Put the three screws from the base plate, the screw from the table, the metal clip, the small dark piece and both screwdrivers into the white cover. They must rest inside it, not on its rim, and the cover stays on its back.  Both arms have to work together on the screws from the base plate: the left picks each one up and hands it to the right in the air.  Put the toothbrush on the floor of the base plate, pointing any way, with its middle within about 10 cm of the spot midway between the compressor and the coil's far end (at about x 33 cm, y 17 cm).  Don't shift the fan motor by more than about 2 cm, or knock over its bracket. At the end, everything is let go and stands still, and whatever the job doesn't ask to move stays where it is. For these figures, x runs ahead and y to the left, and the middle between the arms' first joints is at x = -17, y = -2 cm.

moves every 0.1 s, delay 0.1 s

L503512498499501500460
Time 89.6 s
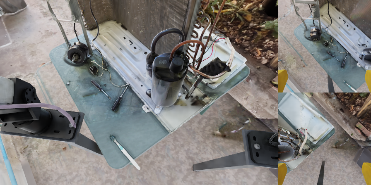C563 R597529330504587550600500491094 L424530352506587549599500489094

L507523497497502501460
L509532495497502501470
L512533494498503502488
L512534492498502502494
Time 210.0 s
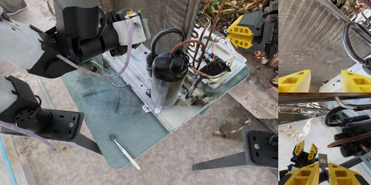C563 R548578328423543547532590471010 L491583344562534571528575440036

R530503521516485488500 L485514536489476491500
R531505522519483486500 L484517537488475491500
R521498519520486489500 L488507529492481492500
R522500521521486489500 L488506529493481492500
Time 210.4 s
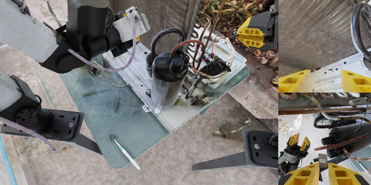C563 R557583332422549539543587476010 L487590351550542576542565437036

R525505520517486489500 L486512530491480492500
R522504519515488491500 L487512526492482494500
R524508521516488489500 L486514526492481494500
R527511522515488488500 L486515529491479494500
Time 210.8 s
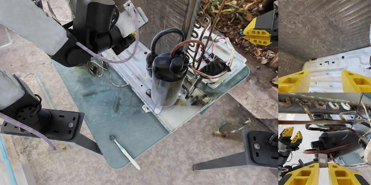C563 R564587336422552535552585489010 L484595356541547578555556438036

R524511520512490489500 L487513526493482495500
R525515520512489488500 L486512525493481494500
R527517522512489487500 L486514525491480494500
R524514520510491489500 L488510522493482495500
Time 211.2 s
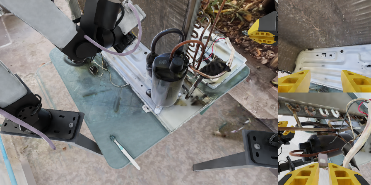C563 R572593341424558531561579501010 L480603361529556577567546441036

R524517518509491489500 L488510523493481494500
R526520520509490488500 L487513524492479494500
R522517518508491490500 L487511523494482495500
R523520518508490489500 L486512522494481494500
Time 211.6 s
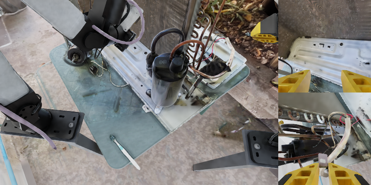C563 R578599345428563529567573509010 L478607365521563575576538447036

R524523520508490488500 L485515523492479494500
R521519518507492490500 L488512521494482495500
R520522517506491490500 L487513522494481495500
R522525521508490488500 L486517524492479495500
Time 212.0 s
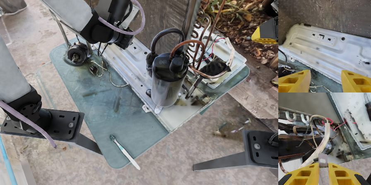C563 R584607349432569525573565519010 L475613368512571570586528457036

R523531523508489487500 L483522526490476494500
R522534522508488486500 L482524526489475493500
R519534522508488485500 L483524525489475493500
R516534522508487485500 L485525525489475492500
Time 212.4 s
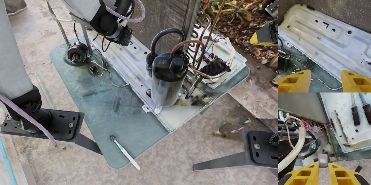C563 R589617354438575522578556529010 L471621373501579561593521471036

R513534521507488485500 L487526524489476492500
R508535520507487485500 L487528523489476492500
R502536519506486485500 L486529522489476492500
R499537519506486485500 L486530521488476492500
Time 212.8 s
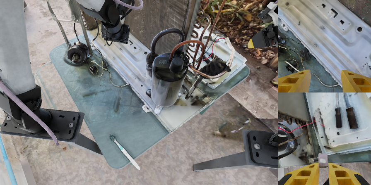C563 R594630360448583521582540542010 L467631379492589545599512493036

R496539518506487485500 L485530521488476492500
R493539517505487486500 L486531521488476492500
R489540515505487486500 L486532520488477492500
R487540516505487485500 L485533519488477493500
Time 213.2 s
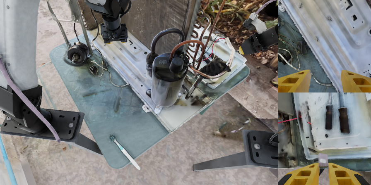C563 R592641364457588521581527552010 L463639383489595530599507512036

R483539514505488485500 L485534518488477493500
R480540512504488486500 L485535517488477493500
R487528508502491490500 L489525513493483495500
R487529507502492490500 L490525511493483495500
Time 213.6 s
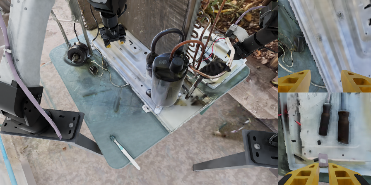C563 R586653367467592521576513563010 L459649387490599514595505532036

R488531511505492489500 L490527510490482495500
R488526510504493491500 L491524510492485496500
R489530503500495494500 L487531508495488497500
R495529505501497496500 L487533507496491498500
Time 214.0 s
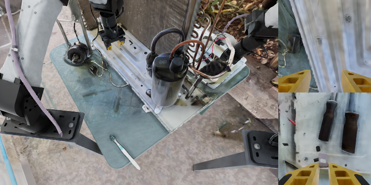C563 R582662367474594521573505569010 L458656390494600503589504546036

R497528508502498497500 L488535507496493499500
R496522506501498498500 L488530503496494500500
R495518506 L488525502498495500500
R496514508502497499500 L490521503499497500500
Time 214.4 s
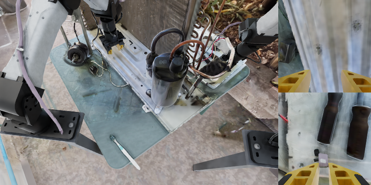C563 R582669367476595521572503569010 L456664391496600500587504550036

R496512508502498500500 L490519504
R496511506 L490519504
R496511506 L490518503
R496510506 L490516502
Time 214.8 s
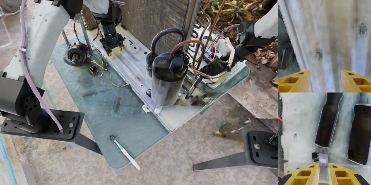C563 R582672368476595521572503569010 L456668391496600499586504551036

R496507506 L491512503
R496505505 L491509504
R496504506 L492508504
R496504506 L491508504
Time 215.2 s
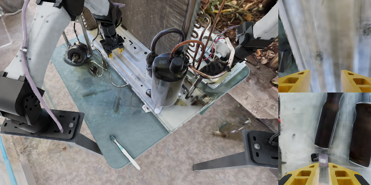C563 R582673368476595521572503569010 L456670391496600498586504551036

R496504506 L491508503
R496503504 L492507502
R496502502501498500516 L495504501
R498501501500499500516 L499501502
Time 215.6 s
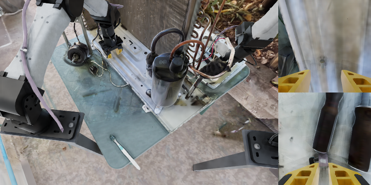C563 R581674369476595522572502570013 L454671391496600498585505552036

R499500501500499500509 L500499503
hold
hold
hold
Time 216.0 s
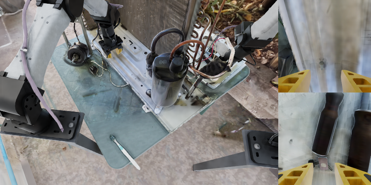C563 R581674370476595522571501570025 L454671392496600498585504553036

L499504499
L499506500
L499508499
L499506499
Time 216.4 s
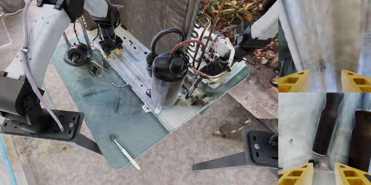C563 R581674370476595522571501570025 L454673392496600498585504552036

L499503499
hold
hold
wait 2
L502500497500501501486
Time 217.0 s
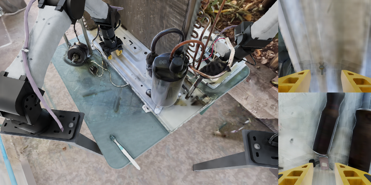C563 R581674369476595522571502570025 L454674391496600498585505552036

L504502493500501501486
L503502493499501501493
L501501490
L501501490
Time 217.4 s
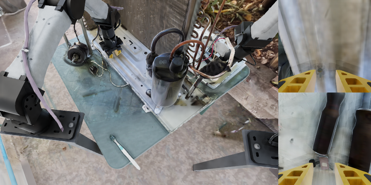C563 R581674369476595522571502570025 L453674392496600500585504552023

L501501490
L501501490
L501501490
L501501491
L502500494
L502501495
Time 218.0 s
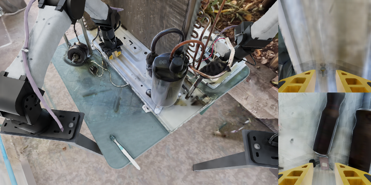C563 R581674369476595522571502570025 L453675391495600499585505552023

L501502495
L499503496499500500500
L499503498
L499504498499500500500
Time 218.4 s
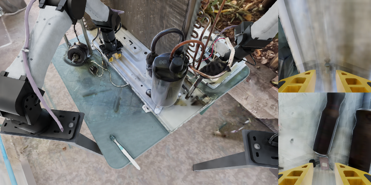C563 R581674369476595522571502570025 L453676388494600496586507551023

L499506496
L498507496
L499507496
L498507496
L499507496
L498507496
L499507496
L499507496
L499506497
L499506496
L501498504501500500500
L503490511503500499500
L506487513504500499500
L510483515504500499500
L511480519506500498500
L512476523508500497500
L508475524508499497500
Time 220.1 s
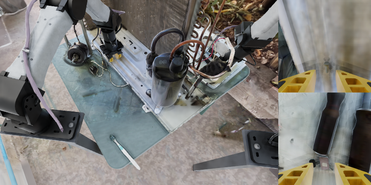C563 R581674369476595522571502570025 L454676388494600496586507550023

L504475524507499497500
L504476524507499498500
L504477523507499498500
L504477522507499498500
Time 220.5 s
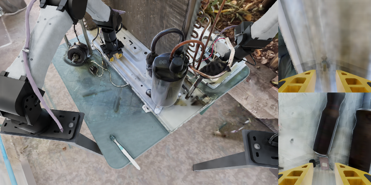C563 R581674369476595522571502570025 L454675388494600497586507550023

L504477522507499498500
L504477522506499498500
L504477522506499498500
L503480520506499498500
L502486515504499498500
L500494507
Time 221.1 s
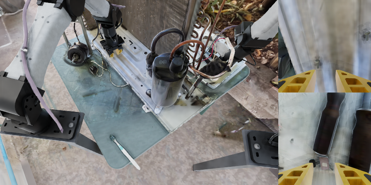C563 R581674369476595522571502570025 L456670393495600502586503551023

hold
L500502500
L500502501
L500502501
hold
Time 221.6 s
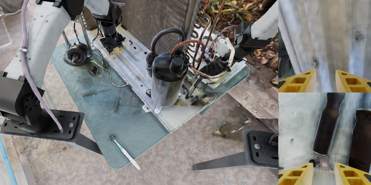C563 R581674369476595522571502570025 L456669394496600503586502551023

L500503499
L499503498
L499503497
L499503497
L499503497
L499503497
L499503497
L499503497
L500503497
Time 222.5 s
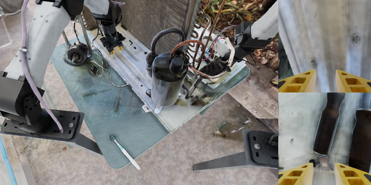C563 R581674369476595522571502570025 L456669394496600504586501551023

L500503497
L499503497
L498505496
L498507494
L497510492498500501500
L495512489497500501500
L494514487496500502500
L494515486496500502500
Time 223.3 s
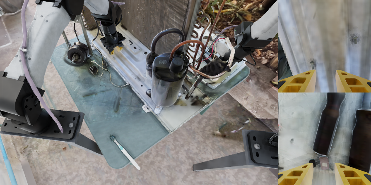C563 R581674369476595522571502570025 L456669395497600504586501551023

L494516485496500502500
L494515486496500502500
L494512488497500501500
L495510489497500501500
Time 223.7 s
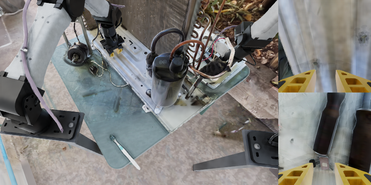C563 R581674369476595522571502570025 L455672393496600502586502551023

L495509490
L496509490
L496511488497500501500
L496513487496500501500
L496514485496500502500
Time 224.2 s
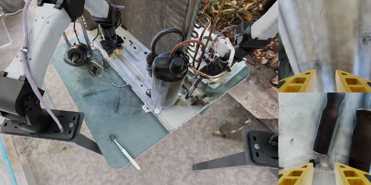C563 R581674369476595522571502570025 L455673392496600501586503551023

L496513486496500502500
L496512487497500501500
L496511488497500501500
L496509489497500501500
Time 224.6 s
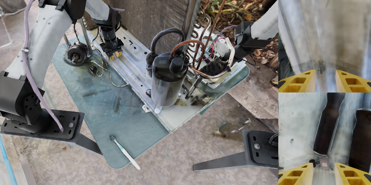C563 R581674369476595522571502570025 L454675390495600499586504551023

L497509490497500501500
L497507491
L497506492
L498505493
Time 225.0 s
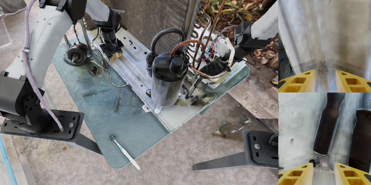C563 R581674369476595522571502570025 L454676389495600499586505551023

L498505493
L498505493
L498504494
L498503495
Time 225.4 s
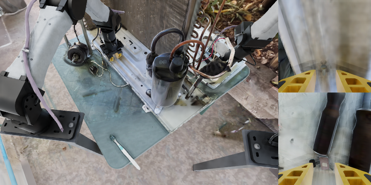C563 R581674369476595522571502570025 L454676389495600498586505551023

L498503494
L498503494499500501495
L498503494499500501495
L497503494498500501495
L497503494498500501495
L498503495499500501495
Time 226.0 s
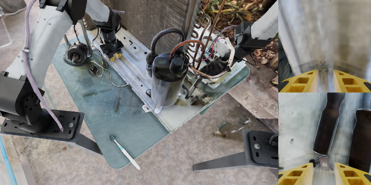C563 R581674369476595522571502570025 L454676389496600498586505551016

L498503496499500501495
L497503495499500501495
L497503496499500501495
L497503496499500502495
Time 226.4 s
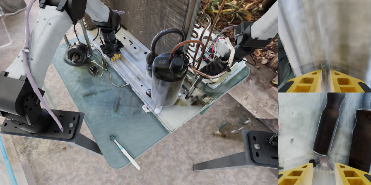C563 R581674369476595522571502570025 L454676389496600498586505551007

L497503496499500501495
L498503496
L498503496
L497503496
L497503496499500501509
L497503496
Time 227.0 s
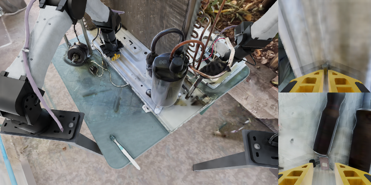C563 R581674369476595522571502570025 L454676389496600498586505551004

L498503496
L497503496
L497503496
L498503496
L497503496
L497503496
R500492500 L498500500
R500484501 L499496503501500501500
R503470502 L501492509503500500500
R506455506502501500500 L502488512503500500500
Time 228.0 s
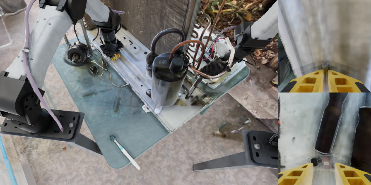C563 R581674368476595519571504570025 L454676389496600498586505551004

R508456513504501500500 L502488511503500500500
R518456515507506502500 L504483517505500500500
R526461506506510504500 L505477522507500499500
R533463498505514506500 L504465519506500499500
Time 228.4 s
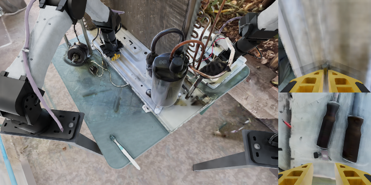C563 R582663369475594521572504569025 L454676389496600498586505551004

R538462500507517507500 L503454516506500500500
R531462502507516507500 L506440517508501499500
R523463501506514506500 L509429522511502499500
R517465501506513506500 L512425524512502499500
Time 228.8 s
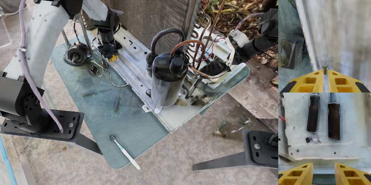C563 R592656367473592528580505559025 L453671383495600494586508551004

R515462498506514507500 L514429522516509500500
R517458496507517507500 L515436517520515502500
R515454494507518508500 L518442511521520504500
R511453494506518509500 L522443507521523506500
